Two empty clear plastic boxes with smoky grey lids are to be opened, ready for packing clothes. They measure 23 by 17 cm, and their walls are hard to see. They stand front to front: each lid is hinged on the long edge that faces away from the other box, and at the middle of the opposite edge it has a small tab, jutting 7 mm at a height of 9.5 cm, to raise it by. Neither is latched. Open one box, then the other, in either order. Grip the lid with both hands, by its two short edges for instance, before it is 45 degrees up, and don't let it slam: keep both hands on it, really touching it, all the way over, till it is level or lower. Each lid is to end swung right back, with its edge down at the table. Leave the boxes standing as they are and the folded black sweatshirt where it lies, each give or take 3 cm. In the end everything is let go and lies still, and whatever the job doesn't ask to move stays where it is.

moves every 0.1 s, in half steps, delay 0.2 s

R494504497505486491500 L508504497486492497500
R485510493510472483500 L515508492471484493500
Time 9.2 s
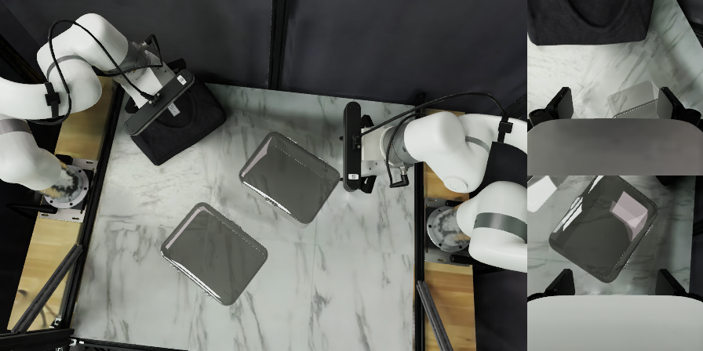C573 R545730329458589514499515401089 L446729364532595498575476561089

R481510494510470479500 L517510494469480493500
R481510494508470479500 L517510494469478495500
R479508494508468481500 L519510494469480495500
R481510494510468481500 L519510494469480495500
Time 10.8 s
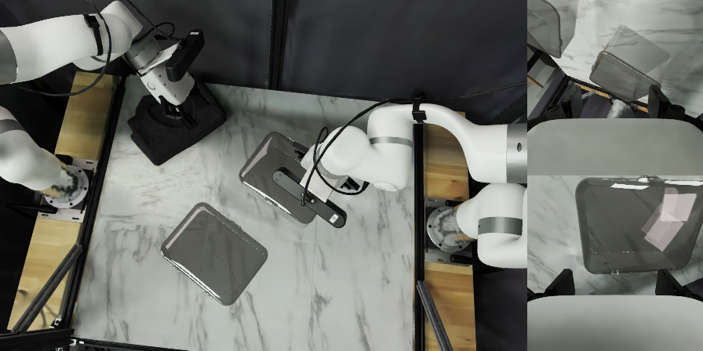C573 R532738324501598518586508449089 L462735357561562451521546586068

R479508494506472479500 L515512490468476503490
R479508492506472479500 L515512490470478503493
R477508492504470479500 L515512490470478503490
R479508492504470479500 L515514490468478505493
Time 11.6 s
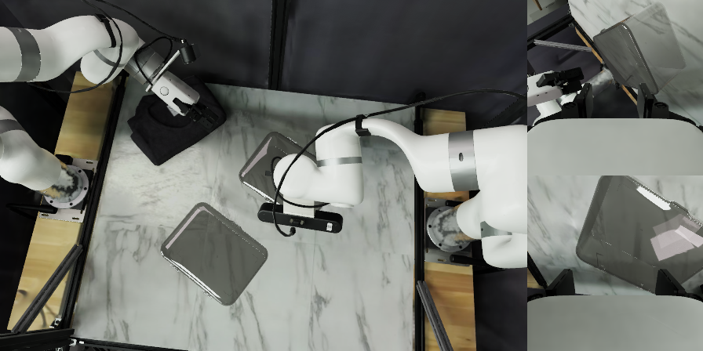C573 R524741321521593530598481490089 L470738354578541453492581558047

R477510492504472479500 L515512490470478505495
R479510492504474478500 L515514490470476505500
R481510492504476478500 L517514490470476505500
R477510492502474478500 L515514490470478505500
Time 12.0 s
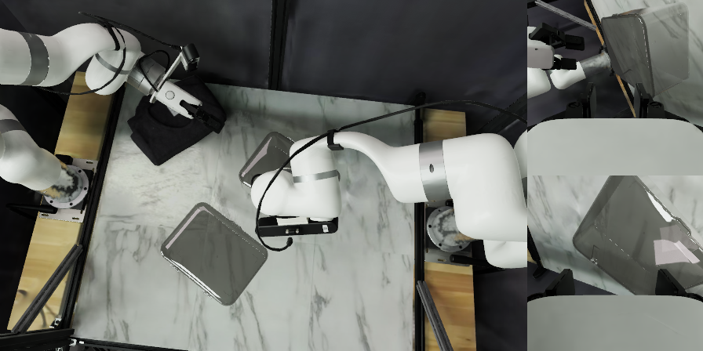C573 R521743320529588538593465509089 L474740352585534459481591536041

R479510492502474478500 L515512492470476505500
R479510494504476478500 L517512492470476505500
R479510494504476478500 L517514490472476505500
R479512492502478478500 L515514490472476505500
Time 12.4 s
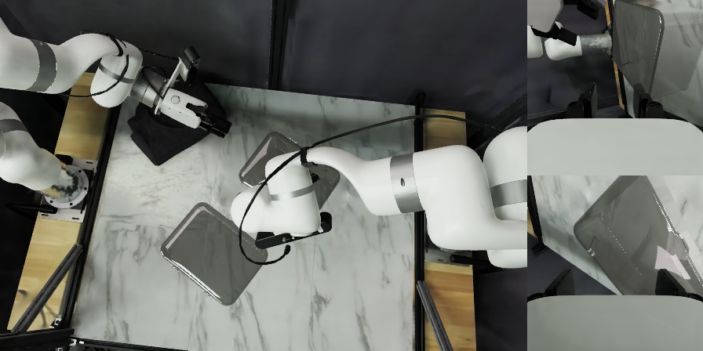C573 R517744319536581546583450525089 L478742351591528469474596510041

R487508493501488488500 L507508491484488504500
R487508495503488490500 L507508493486488503500
R488506497502484484500 L514506497480482504500
R489510493501486486500 L509510491484488504500
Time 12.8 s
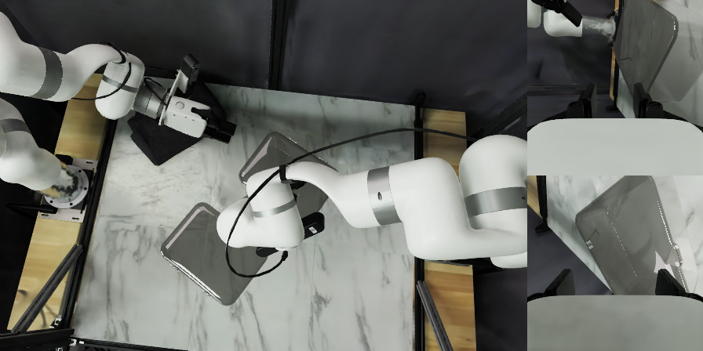C573 R514746318539576552572440534089 L481743351594526478471595491041

R487508495501488488500 L510508495484486502500
R489506495503488486500 L510508497482484504500
R489510495503488486500 L509508493484486504500
R492508497501492490500 L508504495490492501500
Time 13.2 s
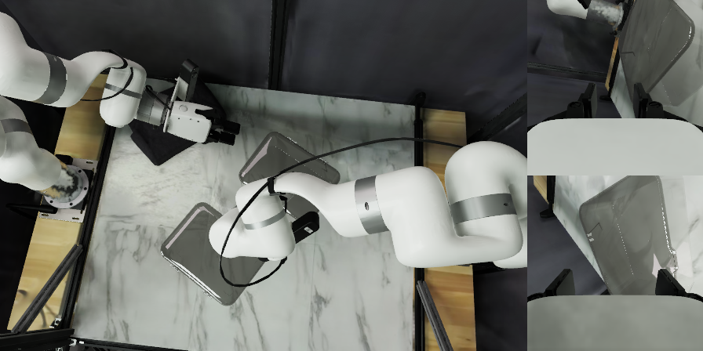C573 R512747318542571557561432540089 L483745350595526486471592475041

R492506497501492492500 L506506495490492501500
R492504497501492490500 L508506497488488503500
R494506497501492490500 L508506495490490503500
R494506499501492492500 L508502495492492501500
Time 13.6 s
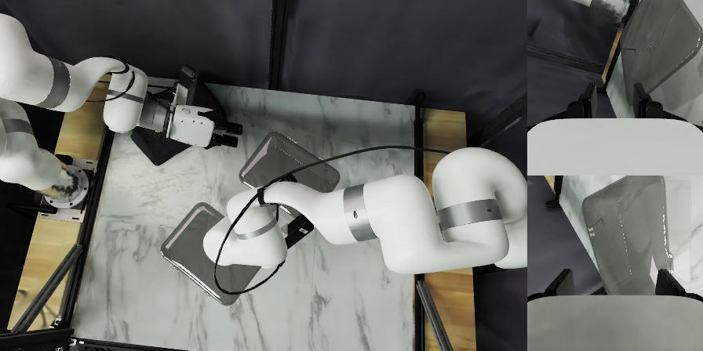C573 R511748317544567560553427543089 L485746350596527492472589465041

R494506497501492492500 L506504497490492501500
R496504496501496494500 L504502498494494501500
R496504498501496494500 L504504498494494501500
R494504499501494492500 L506504497492492501500
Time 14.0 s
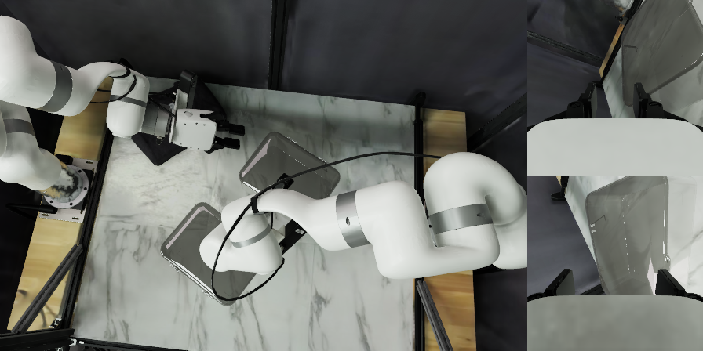C573 R510749317545564562547424544089 L486747349596527496474587458041

R494506497501494492500 L506504497492492503500
R494506497501494492500 L508502497492492503500
R494506497501494492500 L508502497492492501500
R494506497501494492500 L508504497490492501500
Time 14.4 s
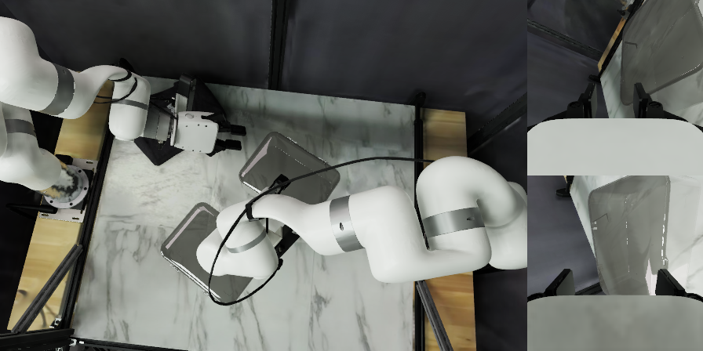C573 R509750316546561565540421546089 L487747349596528500475584451041

R496504498499496494500 L504504498494494501500
R496504498500496496500 L504500498496496500500
R496504498501494494500 L504502498494494501500
R498504498502496496500 L504502498496496500500
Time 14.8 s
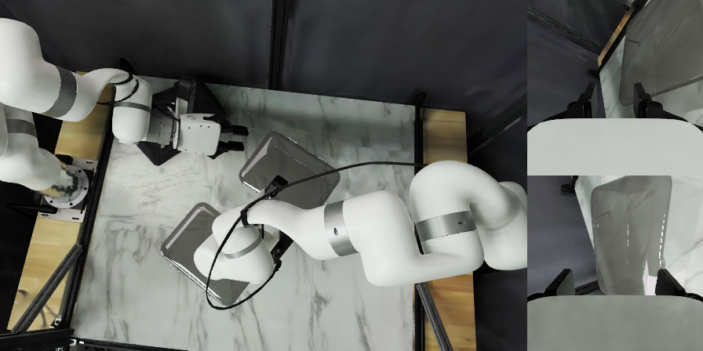C573 R508751316546559566535419547089 L488748349596529503478581446041

hold
hold
hold
R502512502
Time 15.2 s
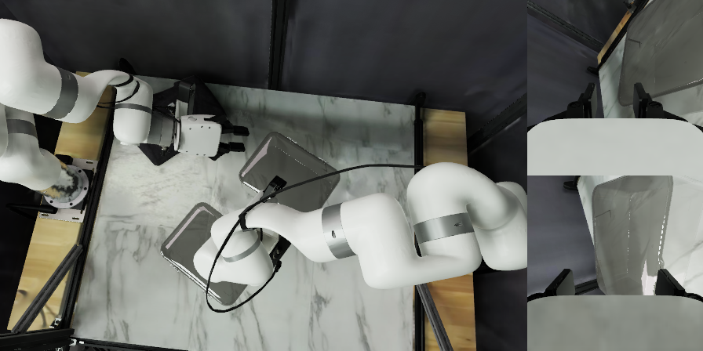C573 R508751316546557568533418547089 L489748349596529505478580444041

R502524504
R505528506
R505524506
R504524504
R502526504
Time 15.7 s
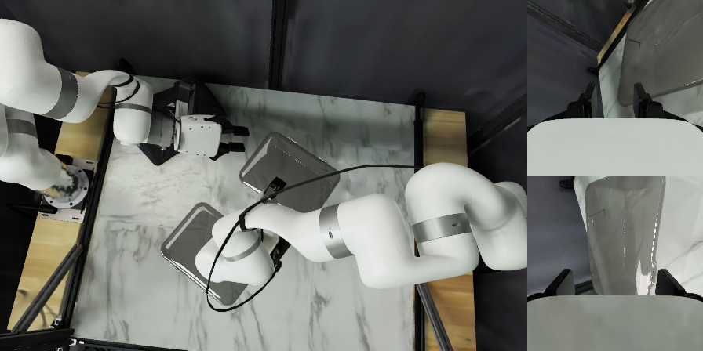C573 R508756316546558568533418547089 L489748349596529505478580444041

R505522508
R507518509
R509510511
R509504511 L500500502
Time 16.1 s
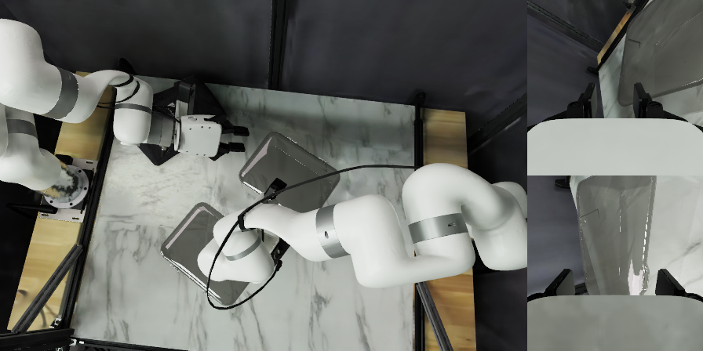C573 R508760317546558568533418547089 L489748349596529505478580444041

R507500509
R507500509
R505490506
R502480502
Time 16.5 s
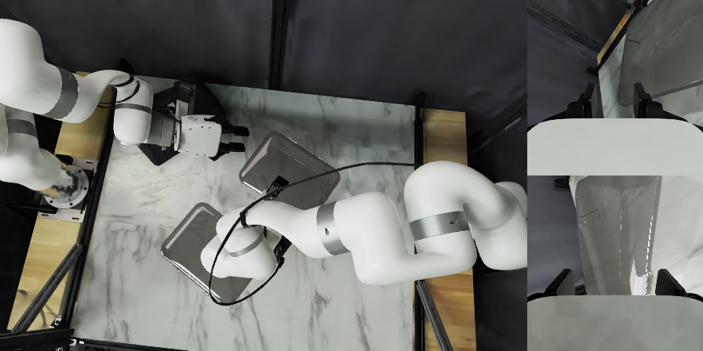C573 R510761319546557568533418547089 L489748349596529504478580444041

R498472500
R498470502
R500482502
R502482502
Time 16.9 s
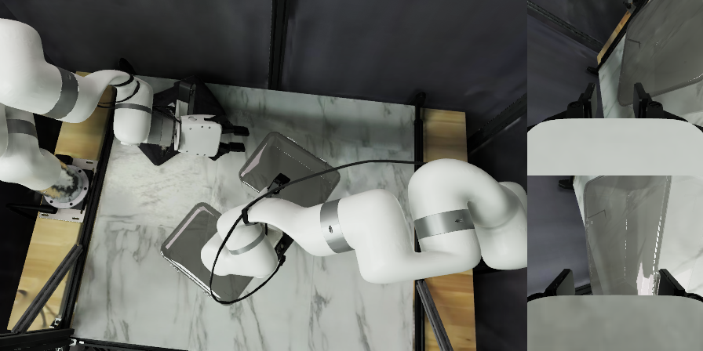C573 R510756320546557568533418547089 L489748349596529505478580444041

R502476504
R502472504
R502472504
R503472506
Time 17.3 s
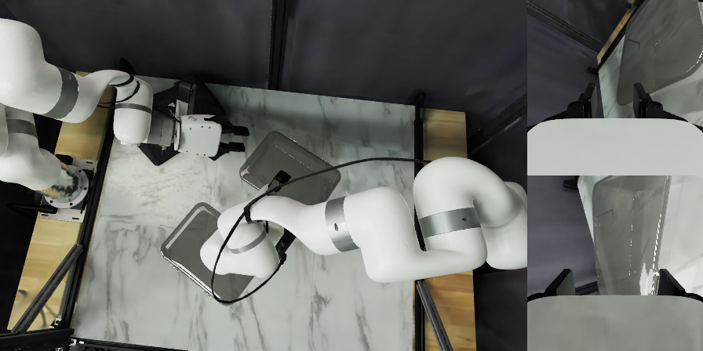C573 R510751320546557568533418547089 L489748349596529505478580444041

R505474508
R505474510
R507474509
R505476508
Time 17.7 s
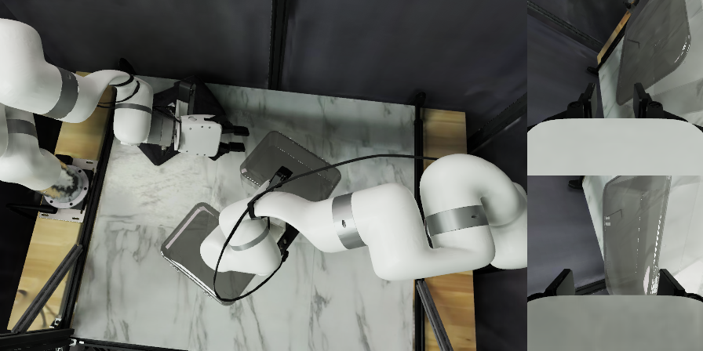C573 R511746321546557568533418547089 L489748349596529505478580444041

R507474509
R507474511
R507478509
R507482509 L504502500
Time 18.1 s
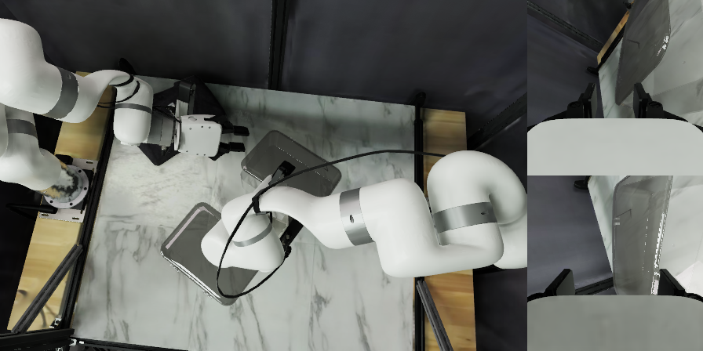C573 R512741323546557568533418547089 L489748349596529505478580444041

R507482509 L508504501
R507482509 L510504501
R505486508 L510502499
R505490508 L510502499
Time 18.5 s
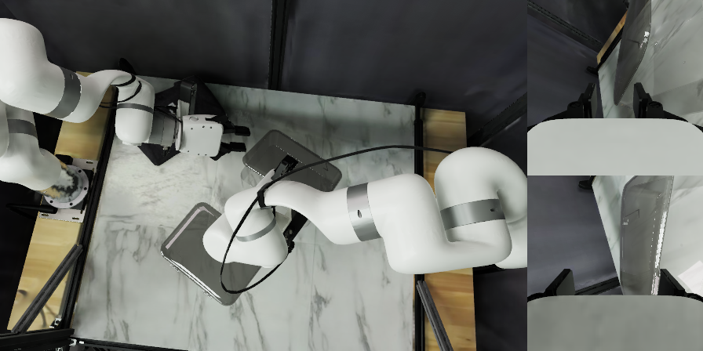C573 R514737325546557568533418547089 L490749349596529505478580444041

R505492506 L512504499
R505492506 L512504499
R503494506 L512502499
R503494506 L512502501
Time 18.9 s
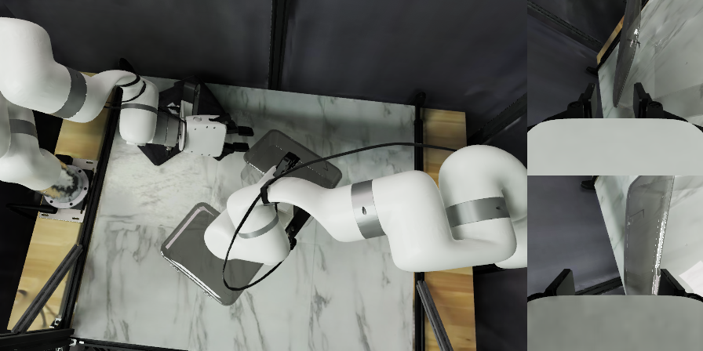C573 R514735326546557568533418547089 L492749349596529505478580444041

R502494504 L510502501
R502496502 L508502499500500500489
L508502499500500500489
L508502499500500500492
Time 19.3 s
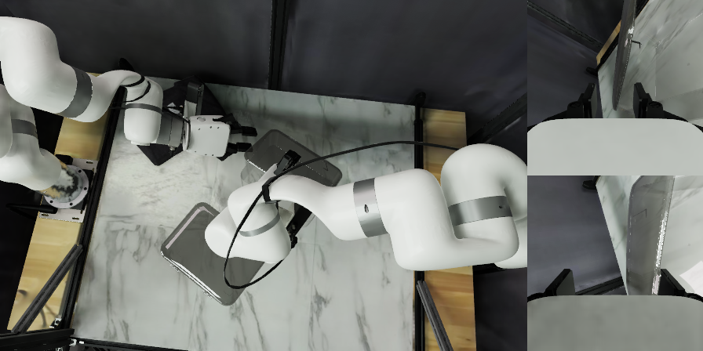C573 R515734326546557568533418547089 L494750349596529505478580444038

L508502499
L508502499
L506502499
L506502499
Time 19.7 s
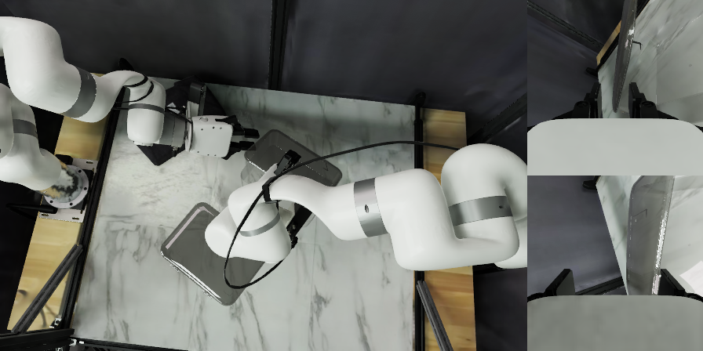C573 R515734326546557568533418547089 L496750349596529505478580444030

L508502499
L508502499
L508502499
L506502499
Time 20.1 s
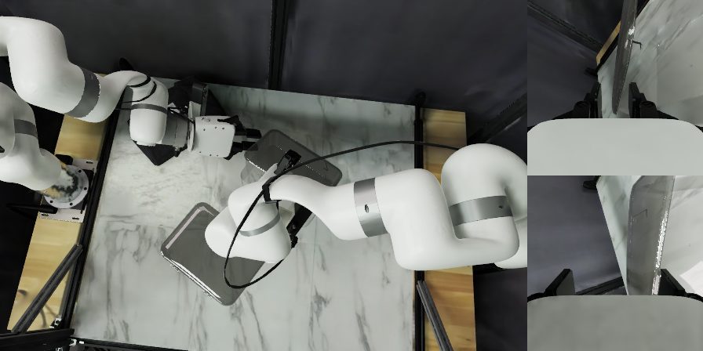C573 R515734326546557568533418547089 L497751350596529505478580444030

hold
hold
hold
hold
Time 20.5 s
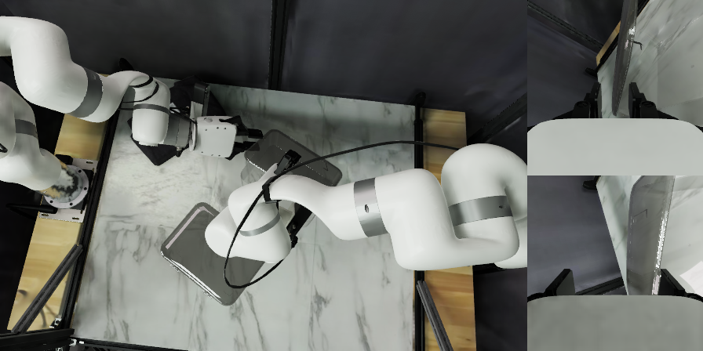C573 R515734326546557568533418547089 L498751349596529505478580444030

L500500498500500500495
L500500498500500500495
R498506496502500498500 L500500498500500500490
R495510492 L500500498500500500490
R493512491504500498500 L500500498500500500490
R493508491504500498495 L500500500500500500490
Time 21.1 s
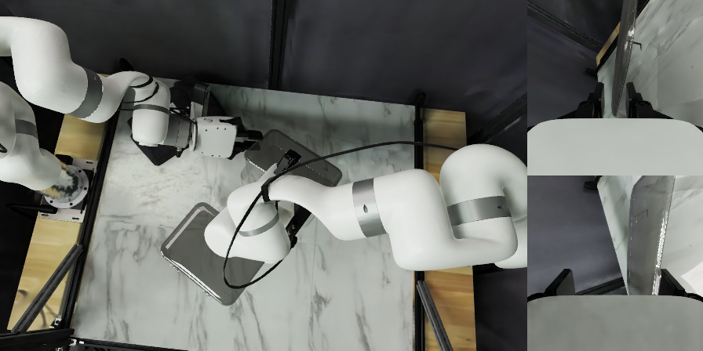C573 R514735326547556568532417546089 L498751349596529505478580444020

R493510489504500498495 L500500500500500500491
R493508491504500498490 L500500500500500500493
R495508492502500498490 L500500500500500500495
R495508492502500498490 L500500500500500500495
